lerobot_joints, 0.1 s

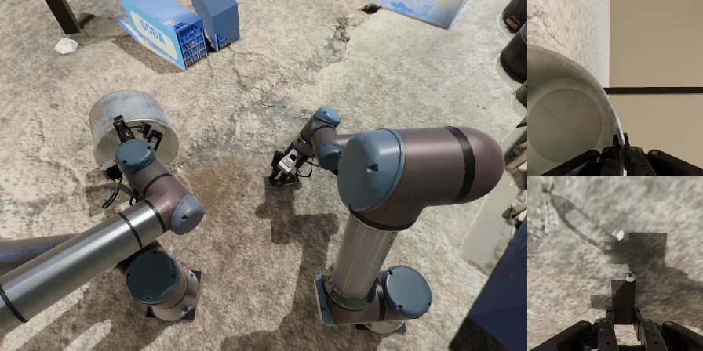R joints 97 -75 124 -127 -60 -114, 386 16 39, -24 48 -84, -89 -46 -2, 27. L joints 48 -126 141 -10 14 -94, 400 464 305, 83 55 -2, 2 1 100, 4. Camera -154 32 944, 52 2 -85, 5 -100 1
{"right_j1.pos": 96.9, "right_j2.pos": -74.8, "right_j3.pos": 123.6, "right_j4.pos": -127.1, "right_j5.pos": -60.1, "right_j6.pos": -113.6, "right_grip.pos": 30, "left_j1.pos": 47.8, "left_j2.pos": -126.3, "left_j3.pos": 140.6, "left_j4.pos": -10.0, "left_j5.pos": 14.0, "left_j6.pos": -93.6, "left_grip.pos": 5}

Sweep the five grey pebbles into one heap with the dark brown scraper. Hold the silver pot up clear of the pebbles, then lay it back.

{"right_j1.pos": 94.2, "right_j2.pos": -74.7, "right_j3.pos": 122.7, "right_j4.pos": -124.3, "right_j5.pos": -60.8, "right_j6.pos": -117.9, "right_grip.pos": 0, "left_j1.pos": 47.8, "left_j2.pos": -126.3, "left_j3.pos": 140.6, "left_j4.pos": -10.0, "left_j5.pos": 14.0, "left_j6.pos": -93.6, "left_grip.pos": 0}
